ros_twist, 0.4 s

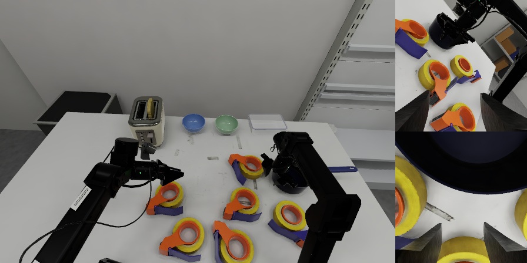R 365 -269 81, -4 8 -100, -84 -55 -1, 43. L 264 104 266, 22 -91 -35, -62 -41 67, 50. Camera -65 38 802, 70 2 -72, 4 -100 2

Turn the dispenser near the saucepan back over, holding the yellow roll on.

right_twist: {linear: {x: -0.105, y: -0.037, z: -0.002}, angular: {x: -0.08, y: -0.02, z: 0.16}}
right_gripper: {position: 0.048}
left_twist: {linear: {x: 0.000, y: 0.000, z: 0.000}, angular: {x: 0.00, y: 0.00, z: 0.00}}
left_gripper: {position: 0.049}
